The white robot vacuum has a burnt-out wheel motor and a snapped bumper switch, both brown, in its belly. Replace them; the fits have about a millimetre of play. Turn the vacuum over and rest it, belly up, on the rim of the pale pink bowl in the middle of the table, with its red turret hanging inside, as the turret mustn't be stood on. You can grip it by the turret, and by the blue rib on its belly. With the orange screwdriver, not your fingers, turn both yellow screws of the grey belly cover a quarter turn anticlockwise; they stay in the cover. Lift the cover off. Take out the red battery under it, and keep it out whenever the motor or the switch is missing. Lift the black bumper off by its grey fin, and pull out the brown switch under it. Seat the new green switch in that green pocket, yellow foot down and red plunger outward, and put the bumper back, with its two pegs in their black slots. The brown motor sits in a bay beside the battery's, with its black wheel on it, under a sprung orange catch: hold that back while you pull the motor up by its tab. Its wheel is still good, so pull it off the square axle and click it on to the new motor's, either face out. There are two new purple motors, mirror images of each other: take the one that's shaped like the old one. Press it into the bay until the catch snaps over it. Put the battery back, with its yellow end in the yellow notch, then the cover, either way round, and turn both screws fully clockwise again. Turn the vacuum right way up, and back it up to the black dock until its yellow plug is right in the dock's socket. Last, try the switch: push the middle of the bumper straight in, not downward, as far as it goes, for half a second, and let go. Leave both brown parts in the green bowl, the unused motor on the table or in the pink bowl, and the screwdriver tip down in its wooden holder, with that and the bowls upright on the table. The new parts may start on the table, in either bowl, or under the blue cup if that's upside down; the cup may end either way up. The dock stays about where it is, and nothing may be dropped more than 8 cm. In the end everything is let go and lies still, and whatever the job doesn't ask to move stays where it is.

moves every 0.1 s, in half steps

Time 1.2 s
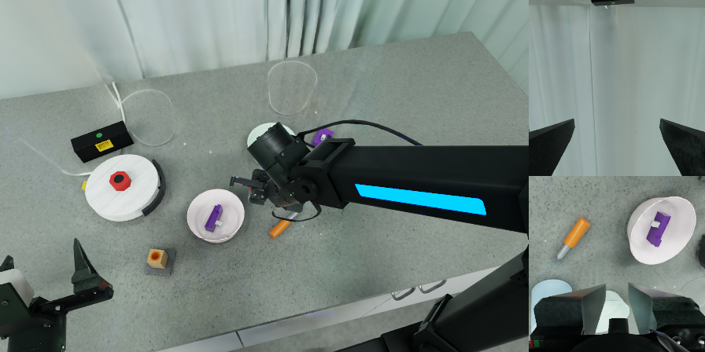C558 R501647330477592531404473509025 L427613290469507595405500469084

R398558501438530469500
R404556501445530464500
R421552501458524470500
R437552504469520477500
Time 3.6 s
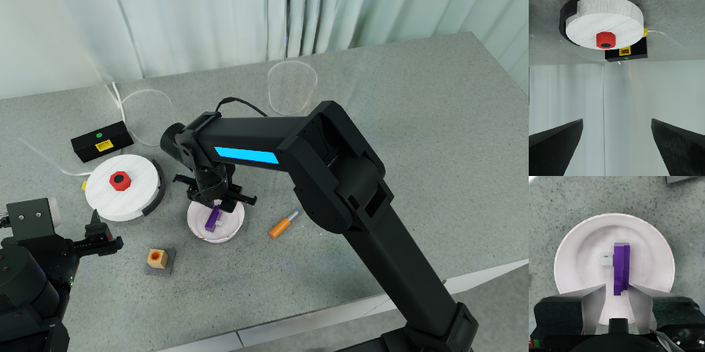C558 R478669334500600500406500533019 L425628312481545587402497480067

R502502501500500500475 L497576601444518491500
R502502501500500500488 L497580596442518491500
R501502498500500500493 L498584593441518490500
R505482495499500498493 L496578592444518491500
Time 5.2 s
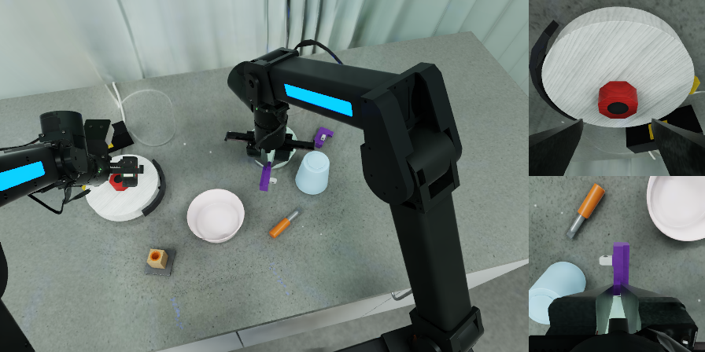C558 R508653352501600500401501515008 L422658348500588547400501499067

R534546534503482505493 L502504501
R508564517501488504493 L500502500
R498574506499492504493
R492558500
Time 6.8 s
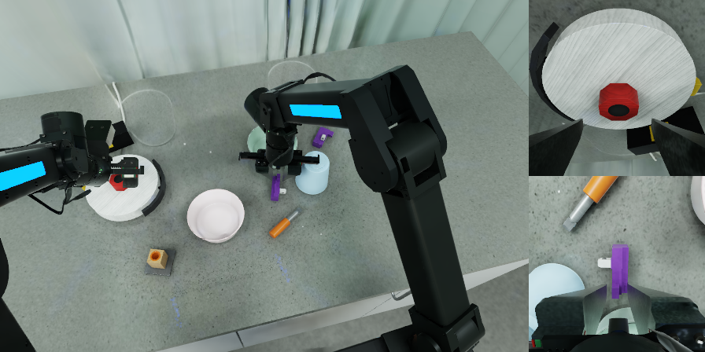C558 R511671354501600499400501508023 L423658348500588547400501499067

R498498501
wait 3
R499480498498500501500 L500512500
R498464493495500503500 L499524502
R486446490487494517500 L500534500
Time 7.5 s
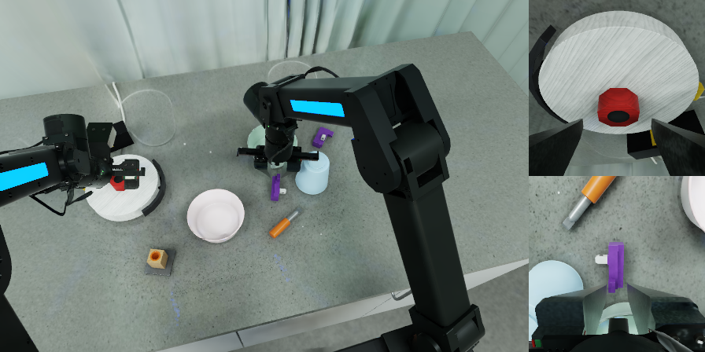C558 R510667354498600498400498507023 L423661348501589547400501499067

R476440487477488531500 L501536498
R462430486470480550500 L501522498
R456420486465474561500 L500508500
R449412490469472570515 L499500502502500501460
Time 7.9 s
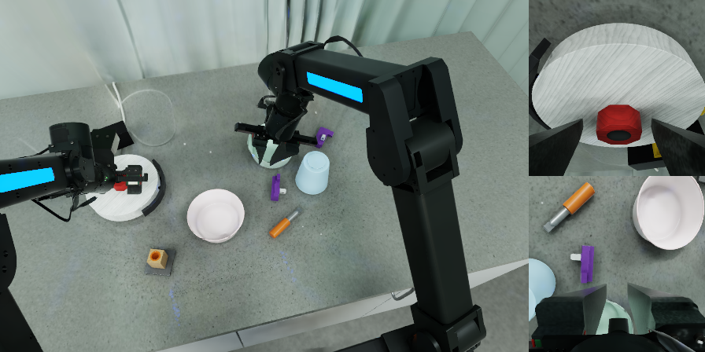C558 R502652355467592480406466499026 L423665348501589547400501499061

R449414490472474573515 L500500500500500500460
R447414490477476579509 L500500500500500500460
R447412496482480582500 L502500501500500500461
R448410500490486584500 L502500501500500500461
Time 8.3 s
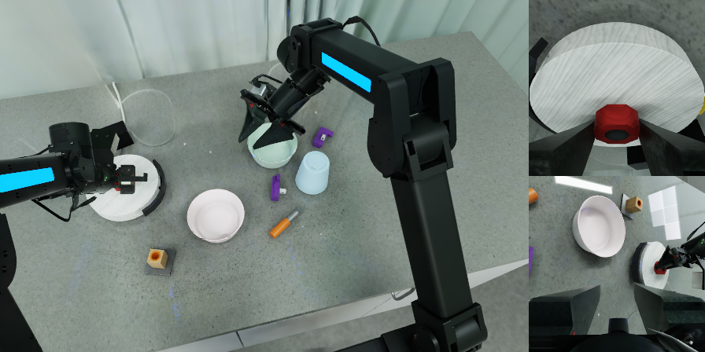C558 R493637355432564464433426495037 L422665348500588547400501499040

R448410502495490586500 L502500501500500500461
R449420503502494577500 L501482498
R451432503504496569500 L502464494498500499490
R451460497505498549500 L504444495
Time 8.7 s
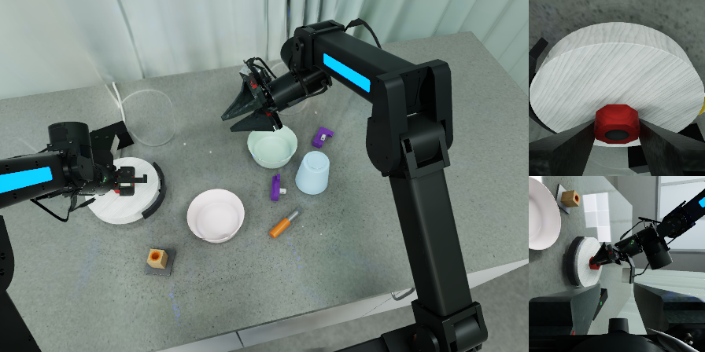C558 R484624356412529462472404493037 L423664345501590543400502499040

R447482488504498532500 L502426509502500499490
R453498481499500512500 L509422521508492486490
R460498481495500505500 L521430522510482472490
R478498490494502500500 L537442516505468450490
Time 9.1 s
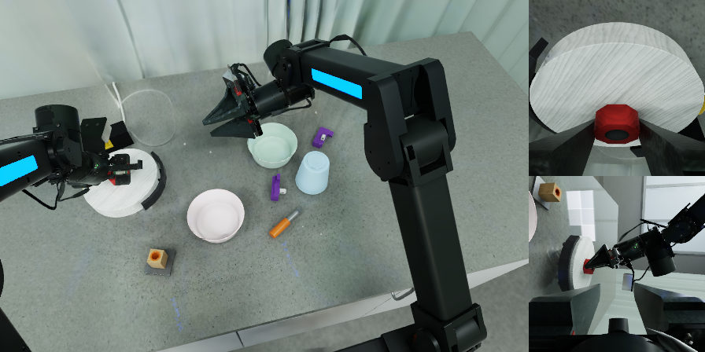C558 R476624352411522461479403493037 L426654345509590542401513492040

R493500496 L544448514503456435490
L546444515499450427490
L548442515496448424490
L550440516490450423490
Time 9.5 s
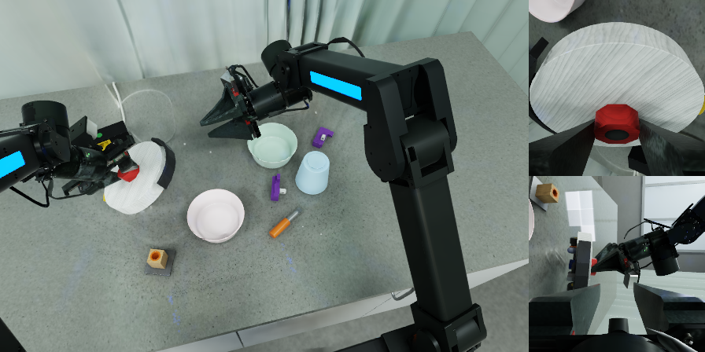C558 R475624352410522461478403495037 L434649345532584543423549460040

L552440514486452422490
L553440512482456422490
L553442510476458421490
L552444508470460419490
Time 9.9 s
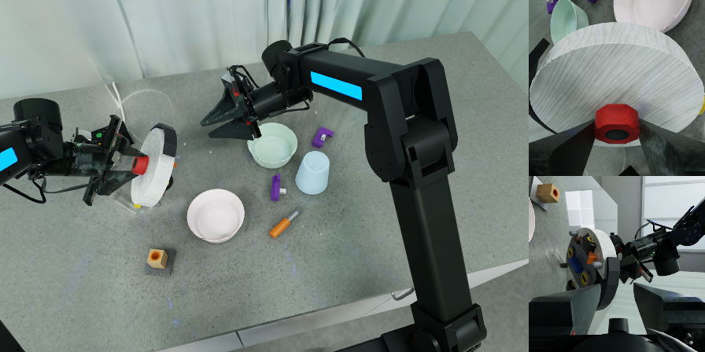C558 R476624352410522462478403495037 L442643346554573543465566433040

L552444508468464419490
L554442506464468420490
L554438506460472419490
L555436504456476420490
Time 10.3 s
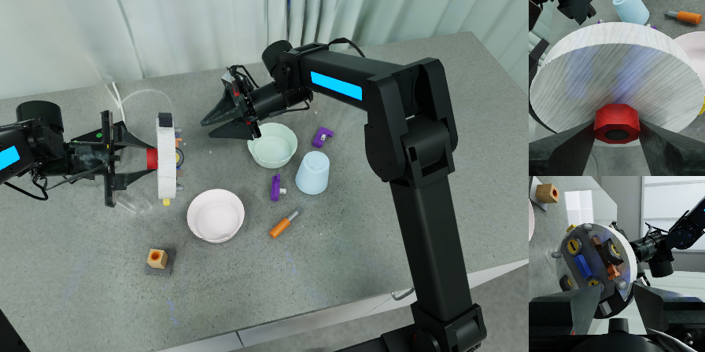C558 R476624352410522462479402495037 L449638346572556541510550414040

L557436503454478419490
L555436503454484423490
L553436502456488426490
L542446499463490438490
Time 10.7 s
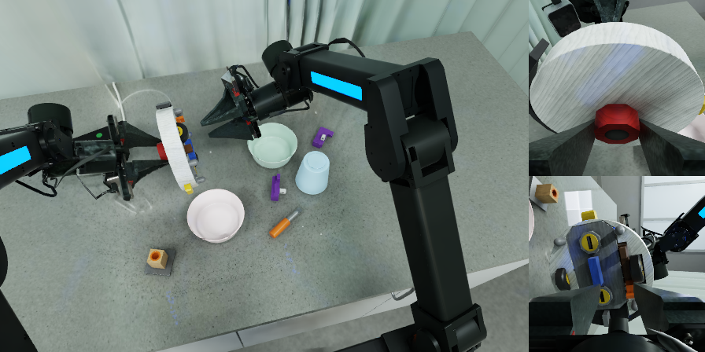C558 R476624352410522462479402495037 L457633346584538538536512407040

L532454498472494451490
L521462498486498467490
L515460498498504477490
L511464497504506485490
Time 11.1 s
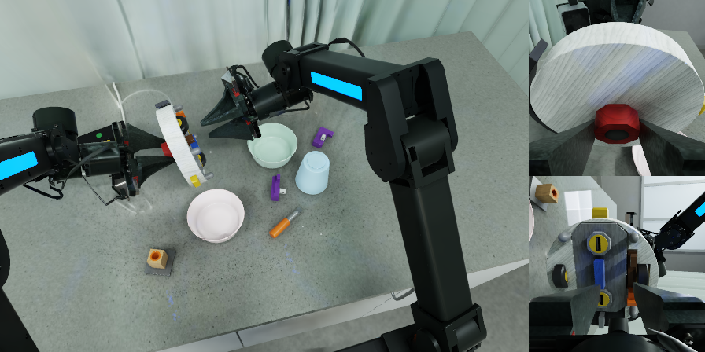C558 R476624352410522462479402495037 L459632346587533538541496409040

L511462497508506486490
L511464497508506486490
L511464497508506486490
L509466496508506488490
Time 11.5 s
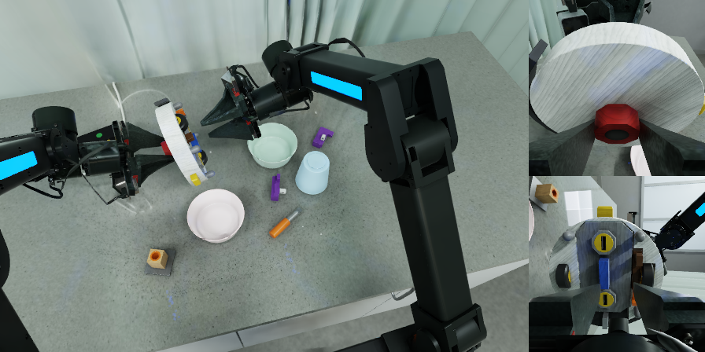C558 R476624352410522462479402495037 L459630346588529537540496409040

L507476498506504491490
L504486501503502497490
L502494501
hold
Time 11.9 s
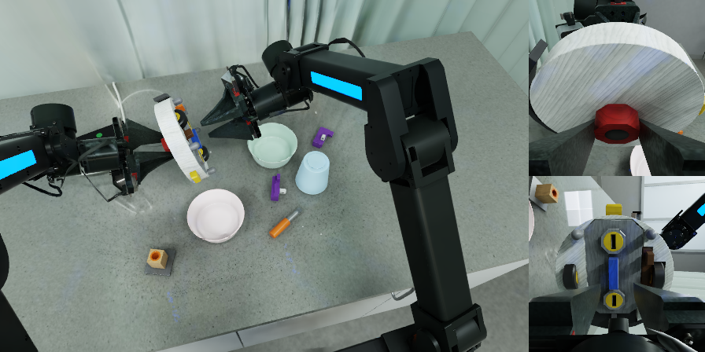C558 R476624352410522462479402495037 L460628346589527537539497408040

hold
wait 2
R492504498501498502500
R482508497
R475512491
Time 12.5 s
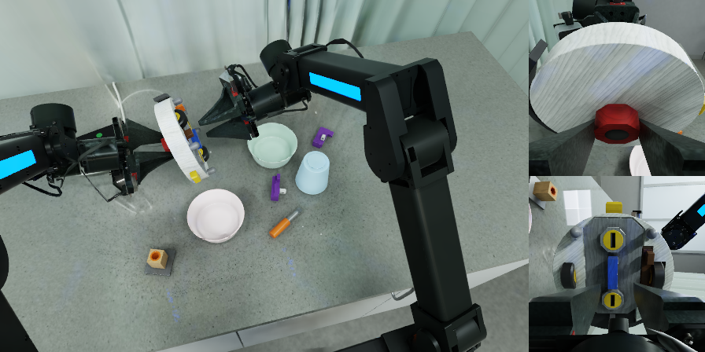C558 R474624352410521461480402494037 L460628346589527537539496408040

R474514489
R476510489
R478506490498500499500
R485504494
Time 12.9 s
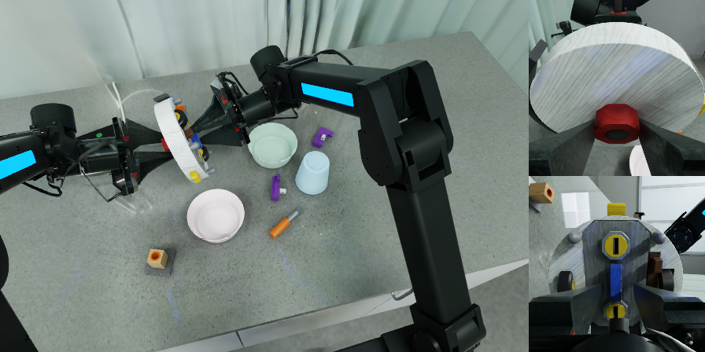C558 R470626349410520460481402495037 L460628346589527537539496408040

R494504498
R499502502501502498462
R499504502502502499462
R499502504502502499476
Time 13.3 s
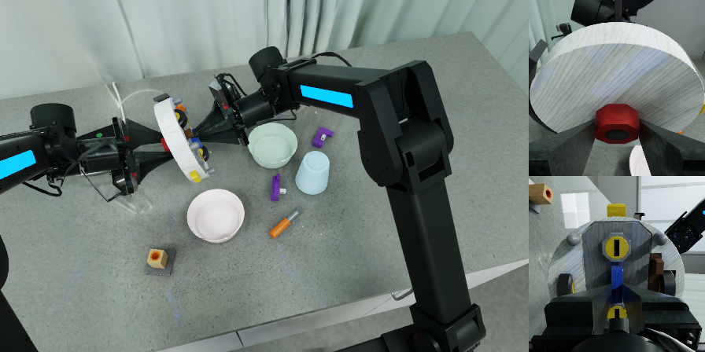C558 R470626349410520460480402496012 L460628346589527537539496408040

R499502504502500499489
R499502502501500498489
R499502502502500499489
hold
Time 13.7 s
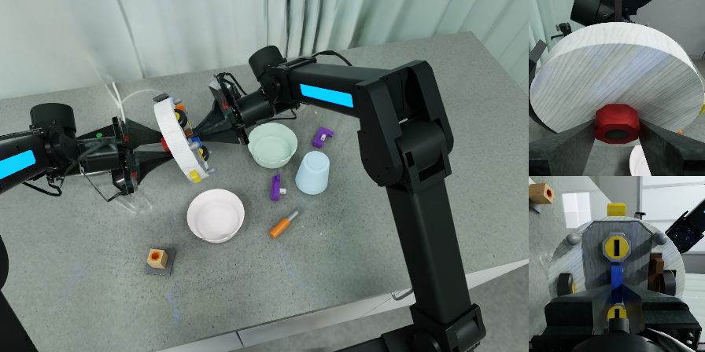C558 R470626349410520460480402495012 L460628346589527537539496408040

hold
hold
hold
L501502498498500499525
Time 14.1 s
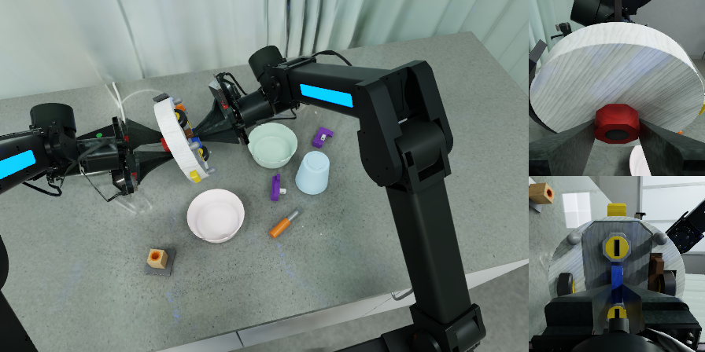C558 R470626349411521460480402495012 L460627346589526537539496408041

L501502496497500497525
L483500487494500498521
R496480491497496510490 L462510479488498505505
R495474488497494512490 L441516472494496515500
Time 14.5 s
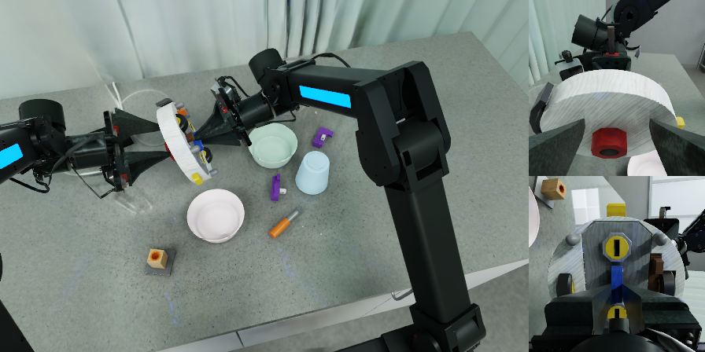C558 R470630350411525463475403494012 L457621344591520536537497407063

R498474491495496511490 L433528465501496525500
R506488485507492496490 L441538457523500546500
R512508480522490481490 L450544449540504565500
R516532473548482467490 L455544444550508576500
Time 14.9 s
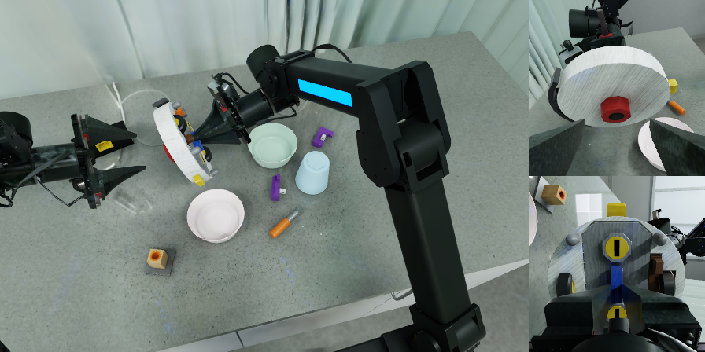C558 R471628348414531460472405486012 L448620337586531542535525410064

R517550469567476460490 L455542444551510578500
R519544470573466460490 L452546439548510582500
R518536472573460462490 L450544439546510583500
R522536473571456461490 L448542438543512586500
